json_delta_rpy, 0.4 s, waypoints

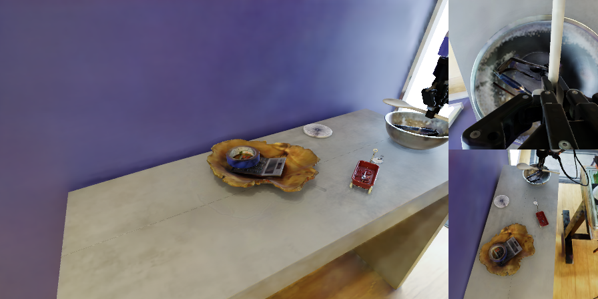R 410 -133 121, -1 -1 -100, 25 97 -1, 9. Camera 136 757 436, 74 -41 -54, -50 -87 -2

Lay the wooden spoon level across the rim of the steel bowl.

{"arm": {"position": {"x": 5.8, "y": -9.2, "z": -23.7}, "rotation": {"roll": 0.7, "pitch": -0.5, "yaw": 1.0}, "grip": 0.00}}
